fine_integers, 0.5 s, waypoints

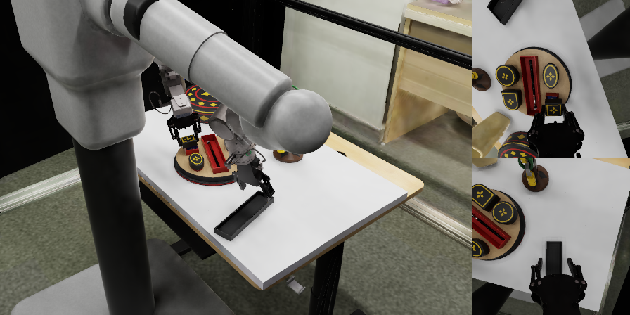R 262 -209 58, 33 10 -94, 27 -96 -1, 65. L 264 87 60, 8 -18 -98, -91 39 -15, 42. Camera -359 -932 783, 51 66 -55, 79 -61 0
26229,-20874,5781,-30133,-4128,-5277,6548,26427,8723,5969,16864,-26015,3073,4180

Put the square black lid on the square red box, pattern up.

26232,-20866,5787,-30126,-4109,-5293,6570,26702,7746,5606,16847,-26028,3053,0
